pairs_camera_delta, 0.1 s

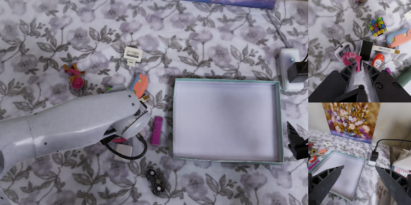R 347 41 920, -20 -58 79, 97 -25 6, 78. L -80 73 1076, -9 22 97, 73 -65 21, 17. Camera 1091, 0 -32 -95

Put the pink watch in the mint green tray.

L: position x=+0 y=-3 z=-9 rotation rx=-0.4 ry=+0.3 rz=-0.1 grip=-17
